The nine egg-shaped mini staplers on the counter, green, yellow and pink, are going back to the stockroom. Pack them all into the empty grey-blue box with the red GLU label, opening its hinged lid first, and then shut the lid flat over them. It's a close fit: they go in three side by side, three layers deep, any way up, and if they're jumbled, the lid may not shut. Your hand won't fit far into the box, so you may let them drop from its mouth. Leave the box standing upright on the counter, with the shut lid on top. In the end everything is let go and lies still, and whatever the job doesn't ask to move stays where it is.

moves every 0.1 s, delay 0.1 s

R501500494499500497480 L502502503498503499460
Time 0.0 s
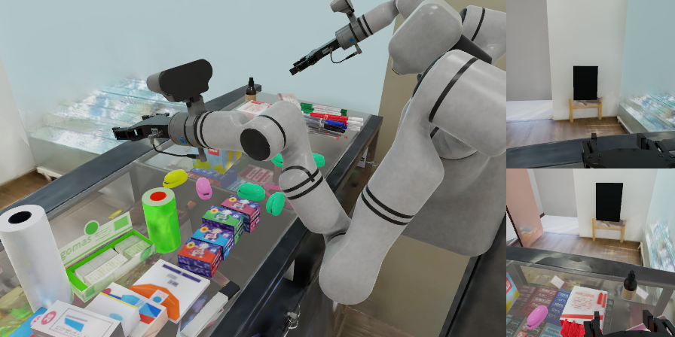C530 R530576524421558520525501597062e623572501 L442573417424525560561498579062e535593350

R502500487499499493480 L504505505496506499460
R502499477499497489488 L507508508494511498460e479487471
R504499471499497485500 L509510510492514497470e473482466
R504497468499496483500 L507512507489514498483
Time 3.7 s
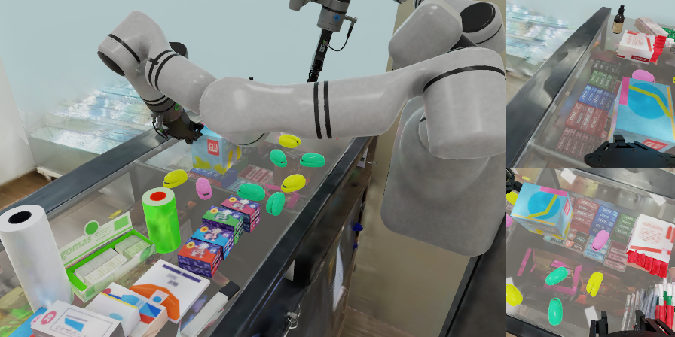C530 R537577484480598503514500599043e593518508 L465595446511577563599499484000e497545364

L502486505
L501491503
L500496501
hold
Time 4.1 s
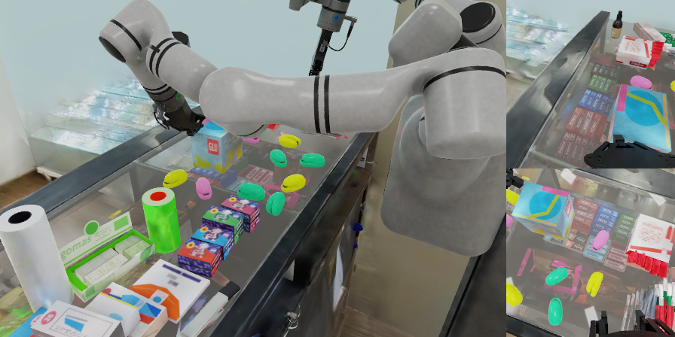C530 R537577484480598503514500599043e593518508 L466591447511577563599500484000e497543365

hold
hold
L497502501501502500500
L494506501501503501500
L495508501
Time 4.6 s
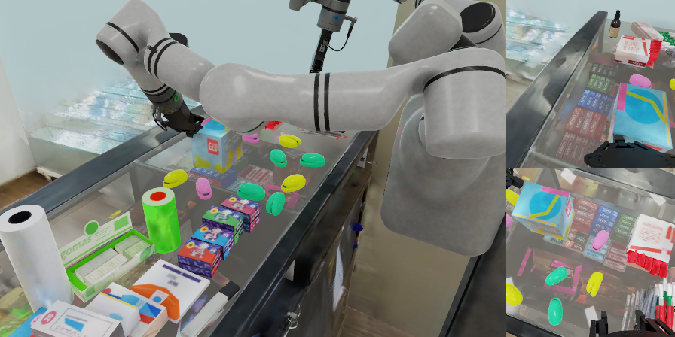C530 R537577484480598503514500599043e593518508 L465592447512577563598500481000e497542366

L498508501
L501506502
L502504503
L502501503
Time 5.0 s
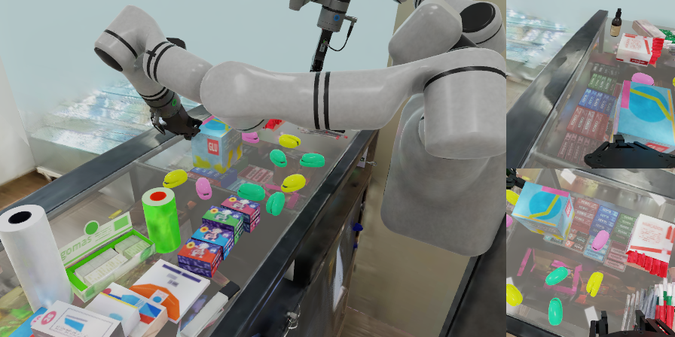C530 R537577484480598503514500599043e593518508 L464594447512576563598501481000e498542367

L502500503
L502499503
L502499504
L502498504
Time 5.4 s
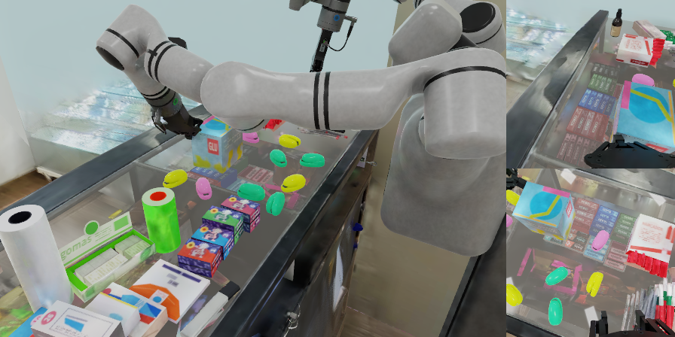C530 R537577484480598503514500599043e593518508 L465593448512576563598501481000e498542367

L502497503
L502497503
L501496502
L501495502
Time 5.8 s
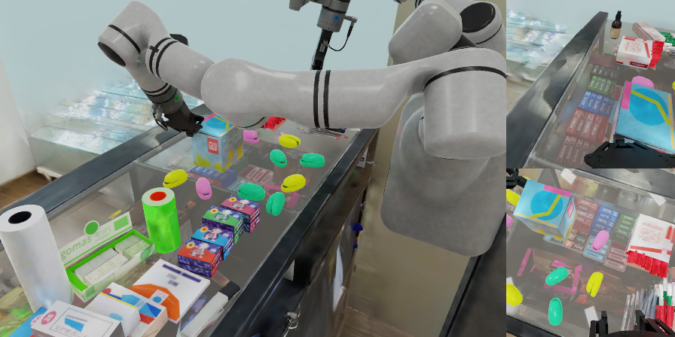C530 R537577484480598503514500599043e593518508 L465592449512576563598500481000e498541368

L501495501
L500497501
hold
hold
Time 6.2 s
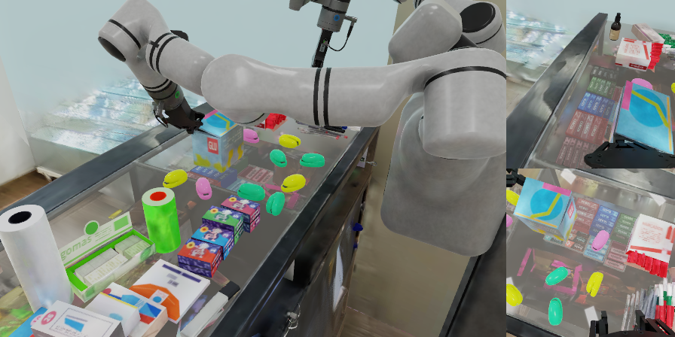C530 R537577484480598503514500599043e593518508 L466591450512577563598500481000e498540369

hold
hold
R492504500500504502500 L499502501
R484508500501507503500 L497505501
R475513498502509503500 L499504503
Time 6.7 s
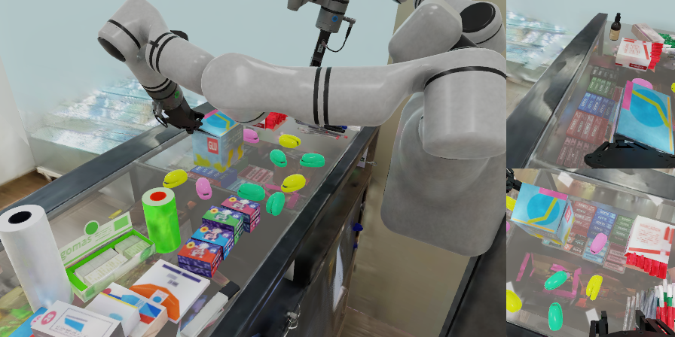C530 R535578484478598504519500598043e592518507 L465591450512576563598501481000e498540369

R469515497502511504500 L502502504e501497506
R474512496501509504500 L503501504e501497505
R474513496501509503500 L504499502502501499500e499505497
R470515497502512504500 L506496500505501498500e499512490
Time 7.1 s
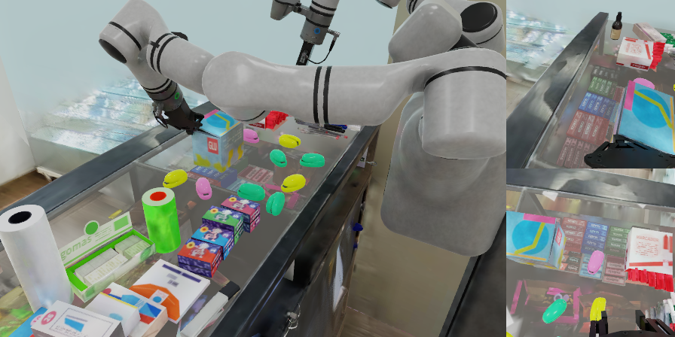C530 R524583484474596511534499594043e584520505 L465591451512576564598501481000e498540369

R472514496502510504500 L506496498505500498500
R472514496502509504500 L506495497505500498500
R469515497502512504500 L507490498506500499500
R473514495501510503500 L507491498506500499500
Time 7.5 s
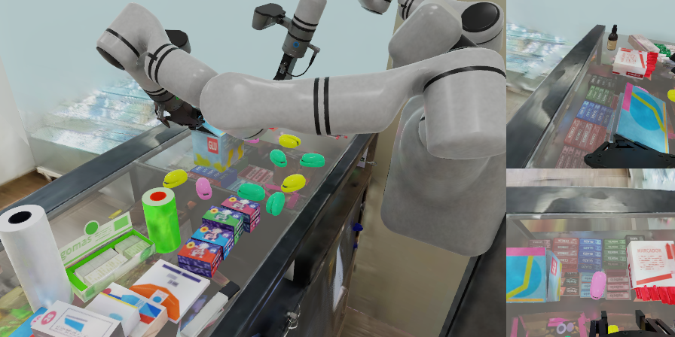C530 R512589484471594519551498586043e576524500 L467588450513571569598500481000e498545365

R476519495501511504500 L510489497507501498500
R476525497502514505500 L514486495509500497500
R486518495502507502500 L510492496506500498500
R495515495501504501500 L513495493503500499500
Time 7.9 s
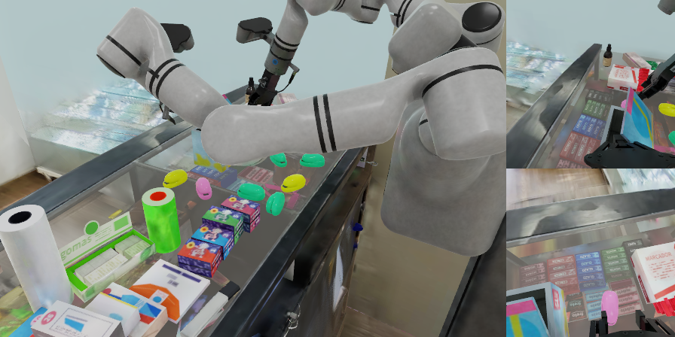C530 R502596484470592526565500576043e568528494 L471582449514563577598501481000e498552358

R499517499501506503500 L519489492504500499500
R501513498500503501500 L521490490504501500500
R501505498 L519495490
L515497492
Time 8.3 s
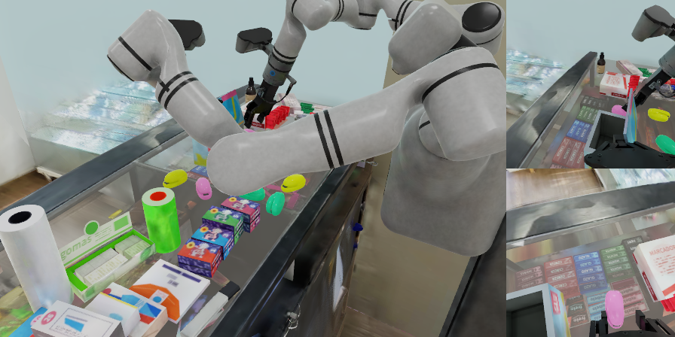C530 R501601483469591529569500572043e566531492 L478578446515559579598501481000e500557353

R500501498e498505499 L512499494
R500501498e498505499 L511501494
R501502499 L510501495
L508501496
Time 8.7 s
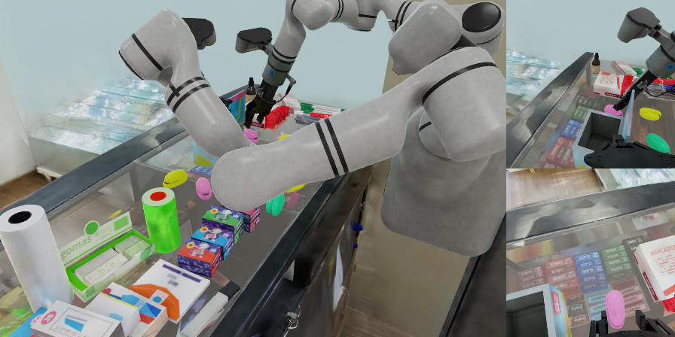C530 R501601483469591529569501572043e566532492 L482577444515559580598501481000e501560350

L506501497
L506502497
L507502496
L508502496
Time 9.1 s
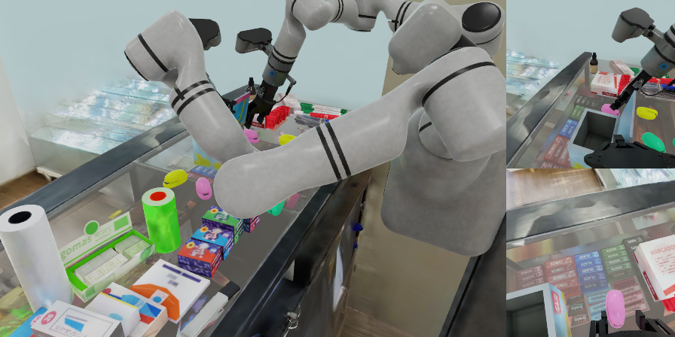C530 R501601483469591529569501572043e566532492 L484577443515559580598501481000e501561349

L506502497
L503501499
L502501500
hold
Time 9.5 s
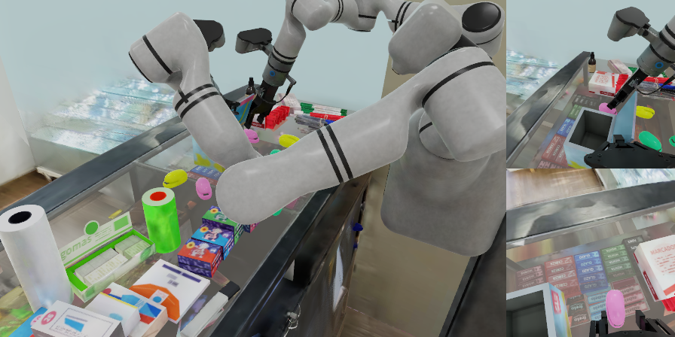C530 R501601483469591529569501572043e566532492 L486577442515559580598501481000e502563348

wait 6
R497504503498500498500 L497500496499497498500
R495508505496500496500 L494500492498493497500
R493514506495501495500 L489500486495489497500
R492518506495501495500 L485501482494485497500
R493517504497501497500 L484501481494483497540
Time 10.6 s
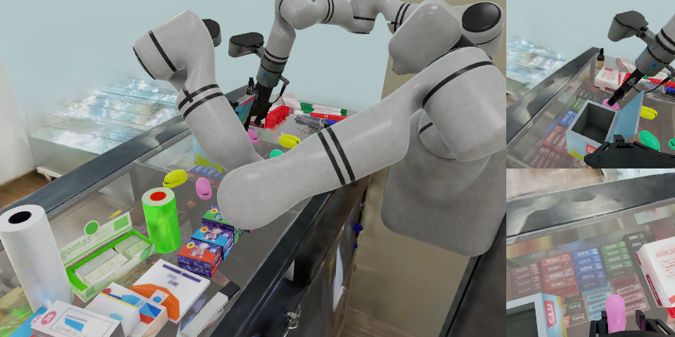C530 R499605486475594524569500572043e565534491 L484577438509562578600494494000e502563346

R496516502 L485502480493483497540
R498509500500500500470 L492503482493484497532
R500503501500500500470 L499505483493484497512
R499500501500500501482 L508509485493484497500
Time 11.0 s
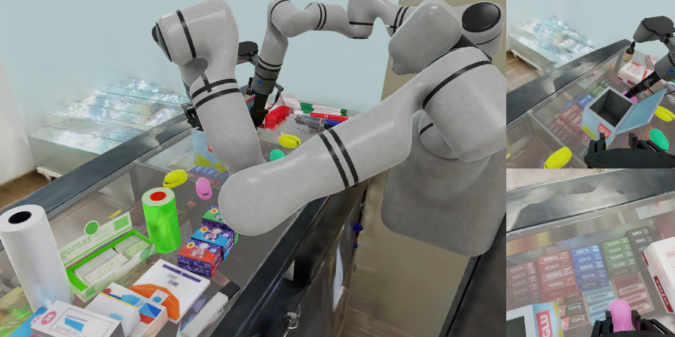C530 R498610486477595522570500572026e564536490 L480579431494569572597487520040e502562342

R499500501500500501492 L513510487493484497500
R500500501500500500493 L516510489493484497500
R500500501500501500493 L517510490493484497500
R499489500500500500490 L518509491494485498500
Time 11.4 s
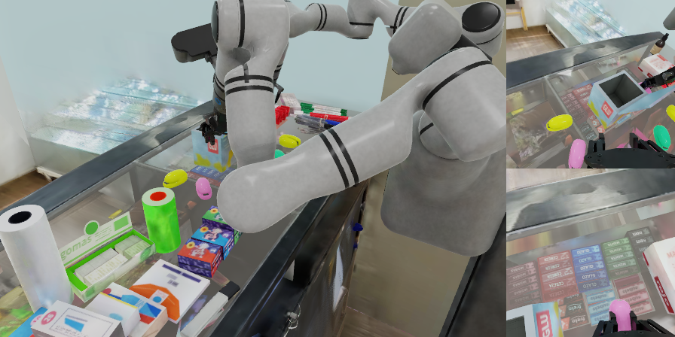C530 R498610487476595522569500572021e564536490 L486583425482577561587482547041e502561342

R499479500 L517509492494485498500
R498468500500495501490 L515507493494488498500e491481509
R498463500501492501504 L513505495495490498500e491477505
R497462500501493502500 L509503494496490499500
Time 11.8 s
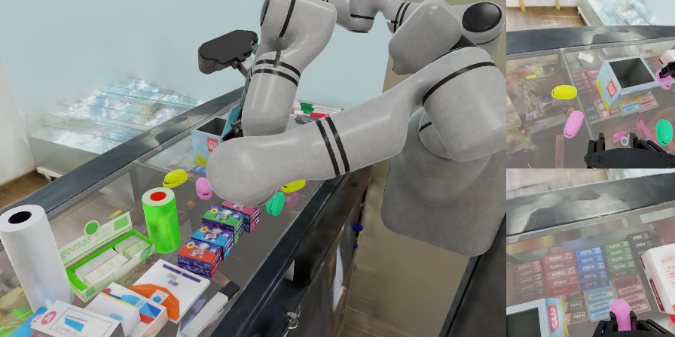C530 R498602486476595521565500576020e564532490 L493588421475583549572482567041e499557348

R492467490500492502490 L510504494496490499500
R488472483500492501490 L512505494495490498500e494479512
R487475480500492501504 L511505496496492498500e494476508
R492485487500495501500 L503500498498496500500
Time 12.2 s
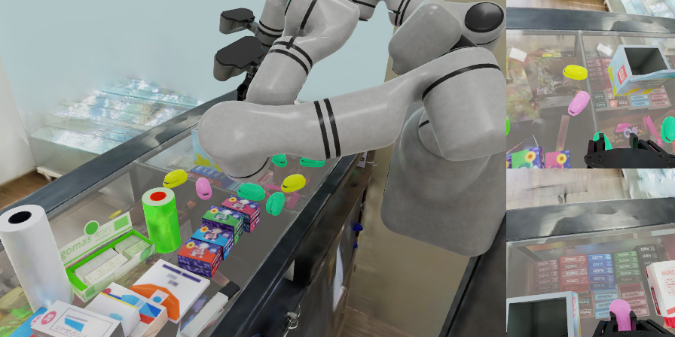C530 R494589482472594519556500583020e564525488 L498591418472588539559484579041e497550352

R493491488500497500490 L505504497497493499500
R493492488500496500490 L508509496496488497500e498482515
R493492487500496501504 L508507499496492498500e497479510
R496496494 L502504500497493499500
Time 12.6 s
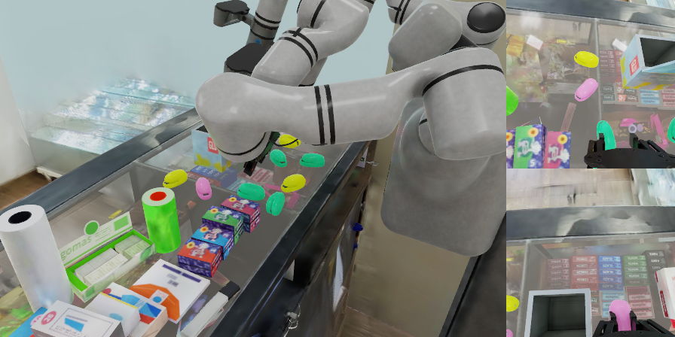C530 R492585477471594517551500586020e561522484 L501595416470591530548487587041e496545356

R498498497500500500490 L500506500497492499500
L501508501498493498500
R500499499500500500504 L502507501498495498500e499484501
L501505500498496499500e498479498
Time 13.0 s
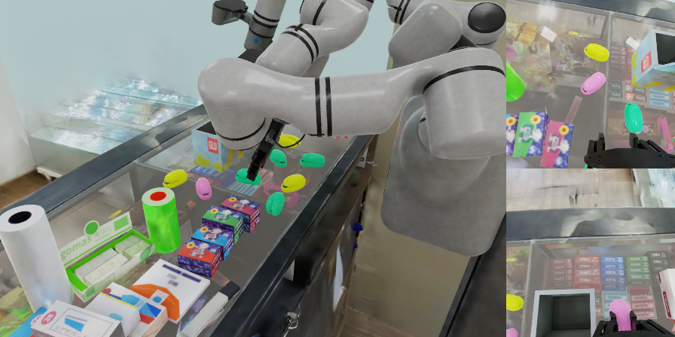C530 R491584476470594517551500586020e561522483 L502598415470593523538489592041e496542360

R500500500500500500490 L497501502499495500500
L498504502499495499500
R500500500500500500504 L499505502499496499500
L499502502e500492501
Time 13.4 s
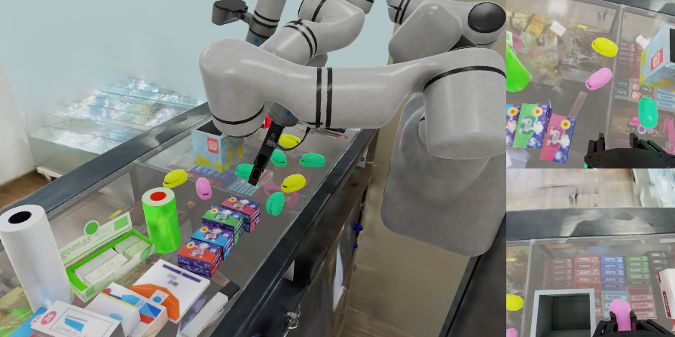C530 R491584476470594517551500586020e561522483 L502600415470594519531491595041e496538360

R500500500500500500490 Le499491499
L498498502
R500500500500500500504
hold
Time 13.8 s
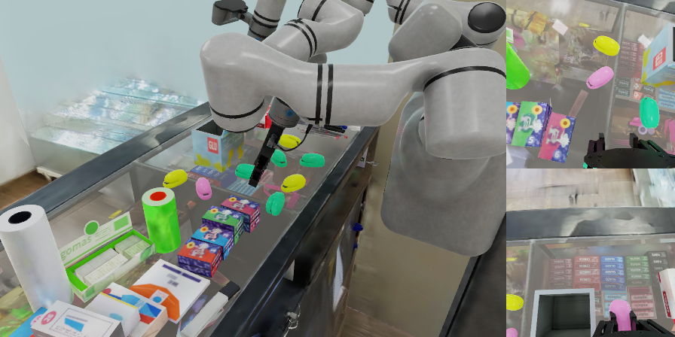C530 R491584476471594517551500586020e561522483 L502601415470594518530491595041e496536361

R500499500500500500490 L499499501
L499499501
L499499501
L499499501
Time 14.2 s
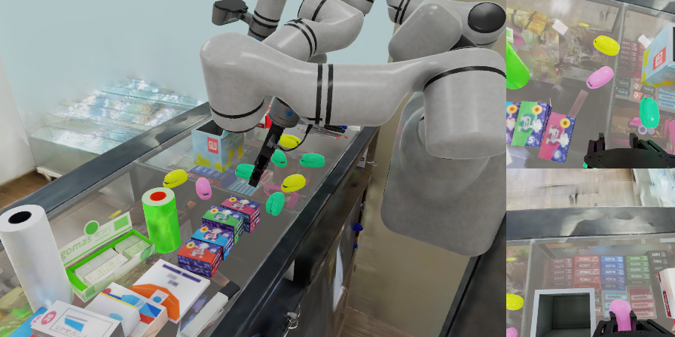C530 R491584476471594517550500586021e561522483 L502601415470594518530491595041e496536361

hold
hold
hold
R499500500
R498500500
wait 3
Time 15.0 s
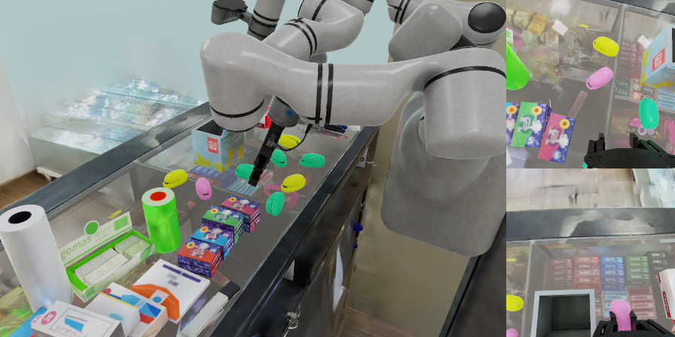C530 R491584476471594517551500586021e561521483 L502601416470594518530491595041e496536361

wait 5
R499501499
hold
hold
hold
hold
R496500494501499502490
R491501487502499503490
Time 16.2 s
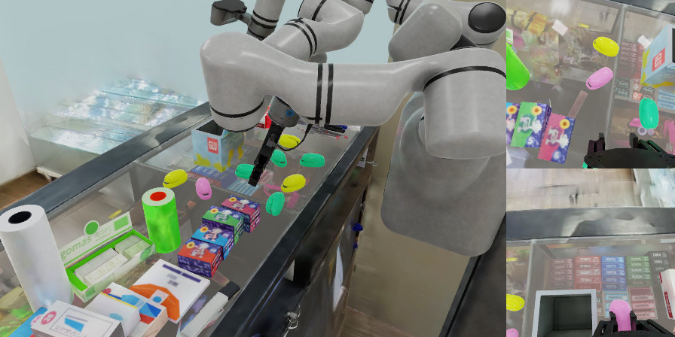C530 R490585475470594517550500586021e560522482 L502601416470594518530491595041e496536361

R485503477502499503490
R481503472502499504490
R484503475502499504490 Le500491498
R489502482502499503490 Le499491497
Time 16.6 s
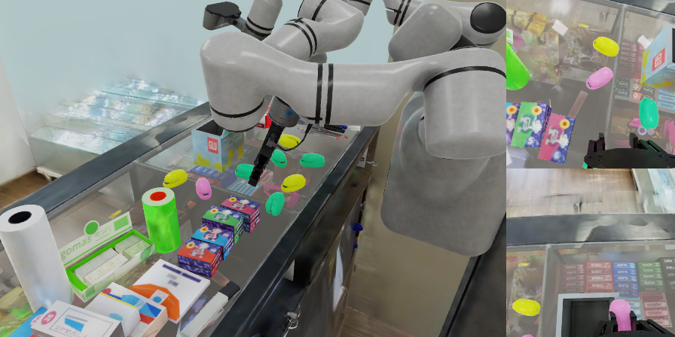C530 R484585467465592520550500587021e557522476 L502601416470594518530491595041e496536361

R495505492
R499509498
R501511502
R502510502
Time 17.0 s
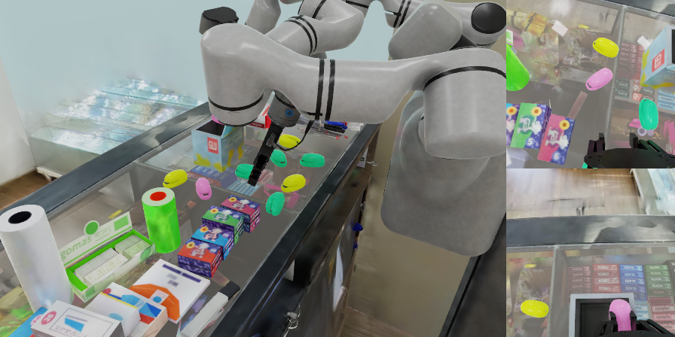C530 R482588464463590521549500587021e556524474 L502601416470594518530491595041e496534360

R501506501
R501504501
R501502501
hold
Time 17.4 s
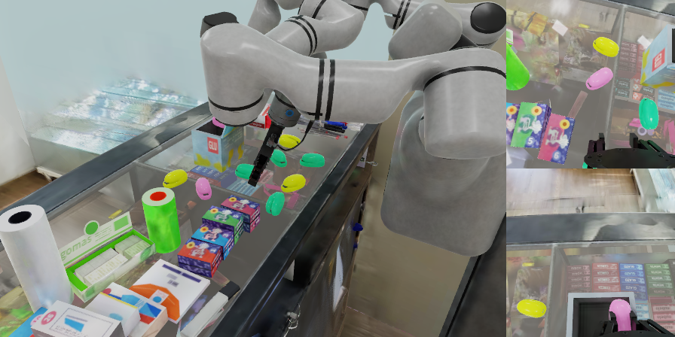C530 R482590464463590521549500587021e556525475 L502601416470594518530491595041e496534360

R500500501500501500514
R500500501500501500511
R500500500500500500507
hold
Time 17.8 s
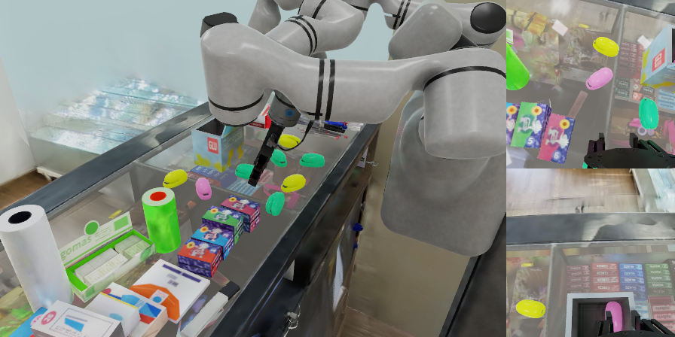C530 R482590464463590521549500587030e556525475 L502601416470594518530491595041e496534360

hold
hold
L500489501
L500478502
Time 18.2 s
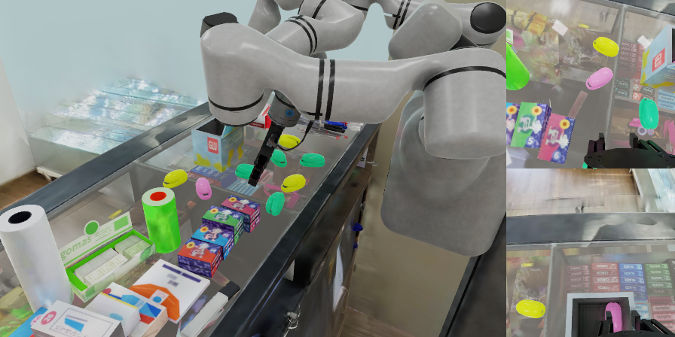C530 R482590464463590521549500587031e556525475 L502600416470594518530491595041e496533360

R502496502 L496481516500502501500
R504491505 L494489529e505488520
R505488507500499499500 L497492534500502500500e506491523
R512492517499497499511 L498498535
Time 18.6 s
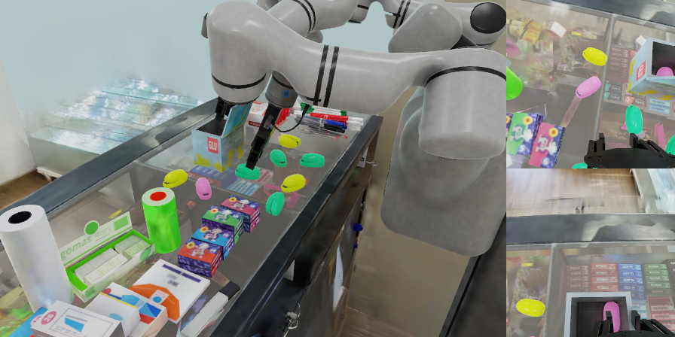C530 R483588465463591521548500587031e557524477 L501594423470594518532492594041e497528366

R518495526499496499511 L498506536501502500500
R520498532500497498507 L499509533
R522497527499497498500 L500512518
R526497525499496498500 L502515506500502500500
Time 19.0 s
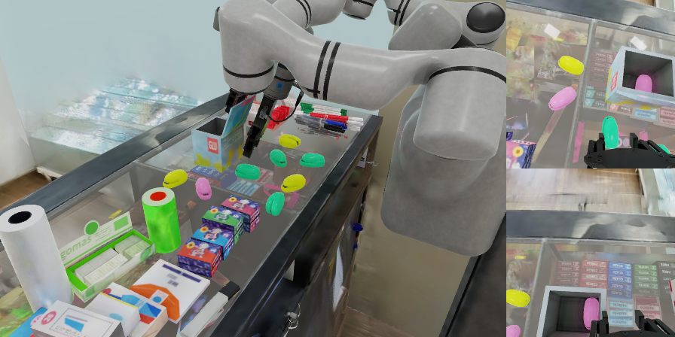C530 R490586474464592517542499591041e563524486 L499595436470593520534491594041e499529374

R528498526499495498500 L501517500
R531499513499495498500 L501511500
R535499501499495497500e518506518 L501504500
R534499495500494497500e515506514
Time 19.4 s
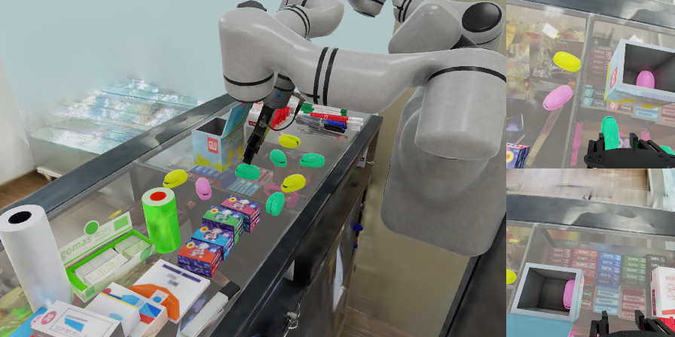C530 R502586479465593513534500594041e571524497 L499600436471593520535491593041e499532374

R532502491500495498500
R530502485499495498500
R529502483500495498500
R528504481500495498500
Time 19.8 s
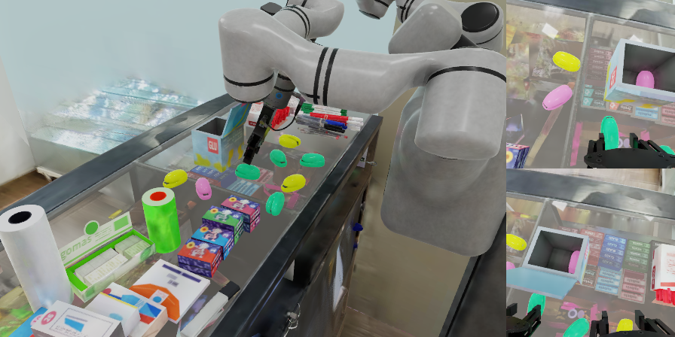C530 R515586474468594509527499596041e576526501 L499600437471593520535491593041e499532374

R527506479500495498500
R526507479500495498500
R525508477499494498500
R525509476499494498500
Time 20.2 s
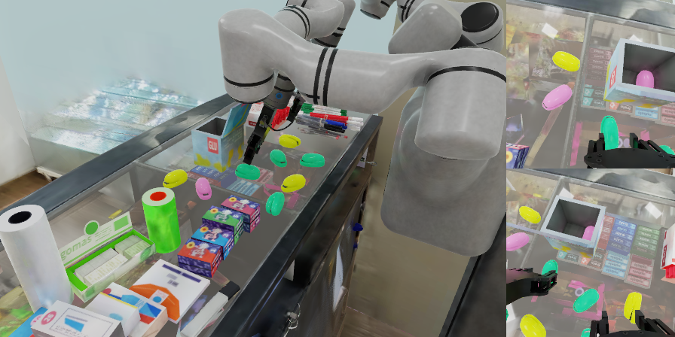C530 R526589465469595507520499598041e577526501 L499600437471593520535491593041e499532374

R524509476500495498500
R514505486500496499500
R511507489500496499500
R512511488500497498500
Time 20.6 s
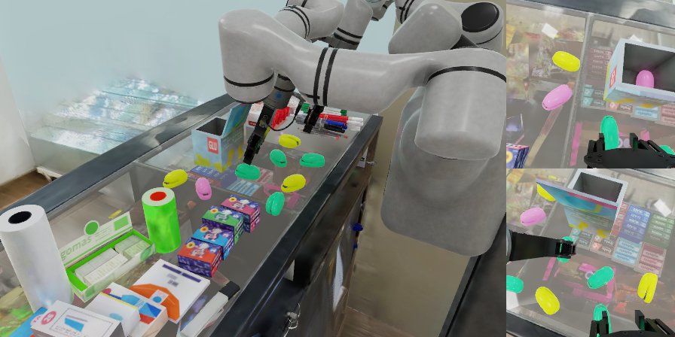C530 R533592457471596504514500599041e575527500 L499600437471593520535491593041e499532374

R513512487500496498500
R510509489499496499500
R508507492499497499500
R505504496
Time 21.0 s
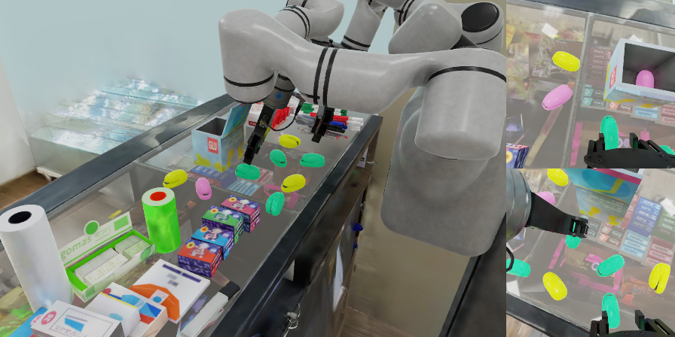C530 R538596452473596503509500600041e573529499 L499600437471593520535491593041e499532374

R502505498
R501507499500499499500
R500508500
R500508500
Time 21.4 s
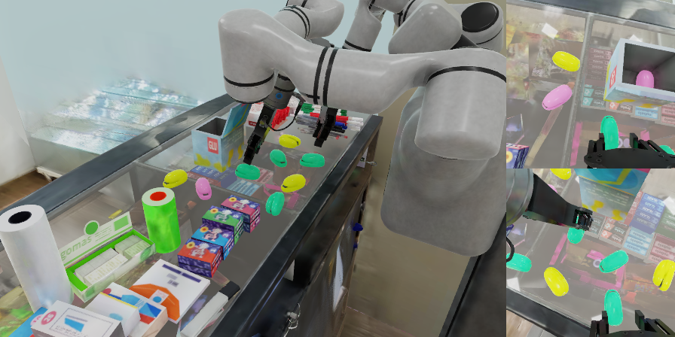C530 R539598452474596502507500600041e573530499 L499600437471593520535491593041e499532374

R500508500500499500500
R501507499
R501504500
hold
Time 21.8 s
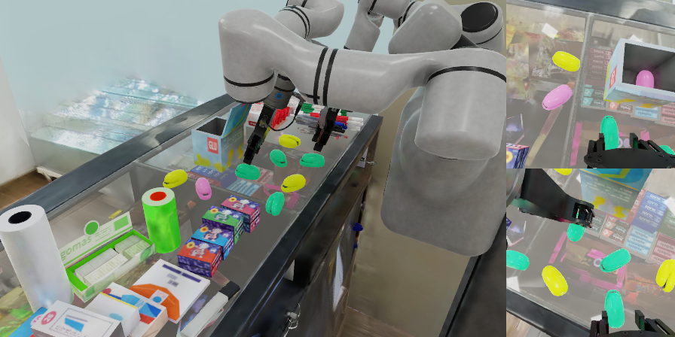C530 R539601452474596502506500600041e573532499 L499600437471593520535491593041e499532374

hold
hold
L497507501500501500500
L494513501499503500500
L493517501
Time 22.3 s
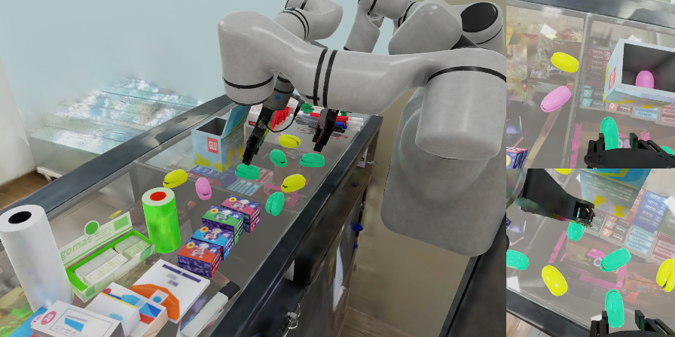C530 R539601452474596502506500600041e573533499 L499602437471593521537491592041e499533374

L493518503500501499500
L495517503
L496515502
L498508501500500500472
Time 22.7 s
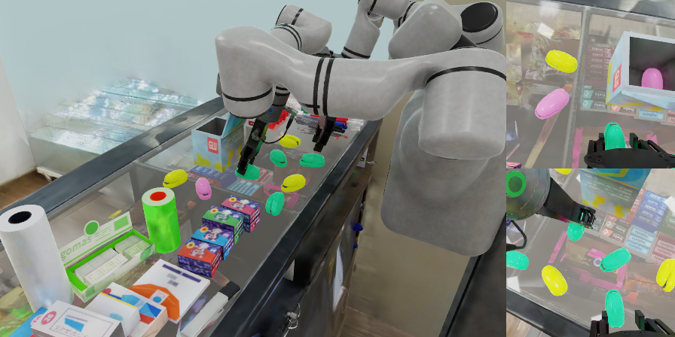C530 R539601452474596502506500600041e573533499 L496609438472594521539491592041e499537373

L500502500500500500472
L500500500500500500483
L500500500500500500492
L500500500500500500492
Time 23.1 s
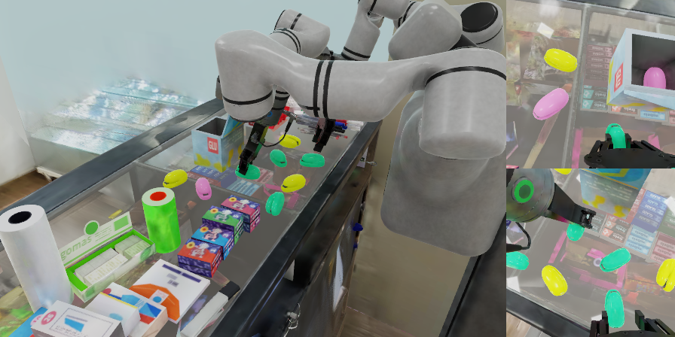C530 R539601452474596502506500600041e573533499 L496610438472594521539491592022e499537373

L500500500500500500492
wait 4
L500490500
L500479500
L496462498497501503490
L494452495494502504490
L489459487495502504490
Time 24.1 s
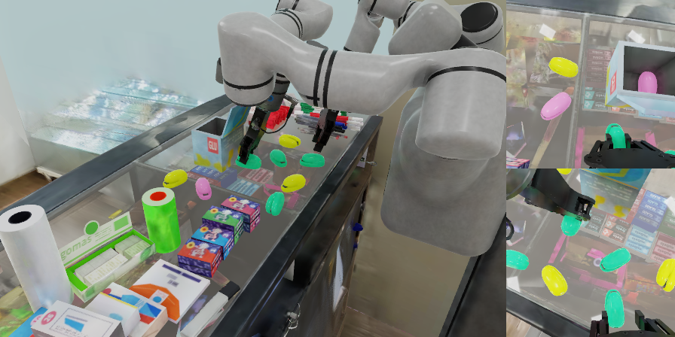C530 R539601452474596502506500600041e573533499 L496600437471594518541495591021e499532374

L484473477495501503490
L482480470495501503490e496491485
L489488483498500502490e497495490
L484494483497500502490
